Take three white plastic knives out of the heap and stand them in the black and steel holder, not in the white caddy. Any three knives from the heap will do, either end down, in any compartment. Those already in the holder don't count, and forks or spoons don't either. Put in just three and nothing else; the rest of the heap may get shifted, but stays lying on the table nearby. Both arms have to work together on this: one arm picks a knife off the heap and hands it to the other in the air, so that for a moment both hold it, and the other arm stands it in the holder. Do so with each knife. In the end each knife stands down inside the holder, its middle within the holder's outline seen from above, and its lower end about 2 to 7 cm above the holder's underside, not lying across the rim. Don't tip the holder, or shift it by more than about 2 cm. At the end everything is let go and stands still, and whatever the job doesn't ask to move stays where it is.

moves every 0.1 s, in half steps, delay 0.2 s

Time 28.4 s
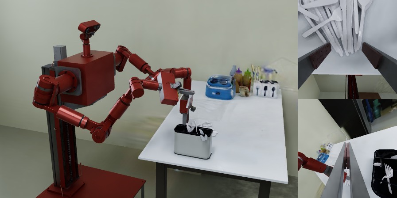C520 R556641661592527529509556418000e448676632 L554706709500600500471500404071e519647763 E500528

R442516436426490491500e479492387
R444530441433492496500e474490396
R461528460456494499500e479492431
R484514483483498501500e490498472
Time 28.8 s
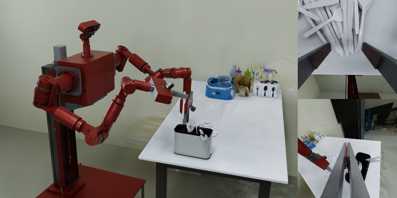C520 R546643650592532522518515403000e445675616 L554706709500600500471500404071e519647763 E500528

R498502494
hold
hold
hold
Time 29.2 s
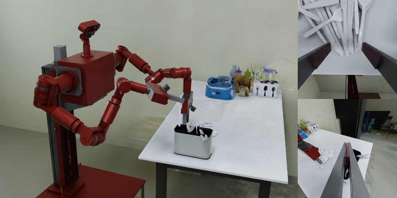C520 R542645646592535518519501402000e443675608 L554706709500600500471500404071e519647763 E500528

hold
R500530500
R500560500
R500560500
R499558498502500499500e464554527
R498562496e459560531
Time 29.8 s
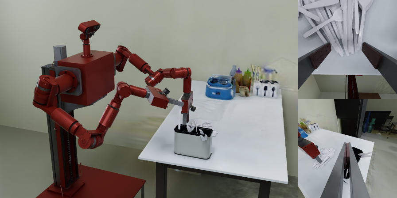C520 R542654647592535519520502402000e438681609 L554706709500600500471500404071e519647763 E500528

R498556496504500498500
R498532496
R498524496504500500500
R498528494506500498500
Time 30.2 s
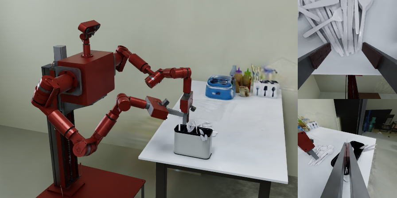C520 R542664646592534519520503402000e432689613 L554706709500600500471500404071e519647763 E500528

R498528494
R498522494504500498500
R498518496
R499516498
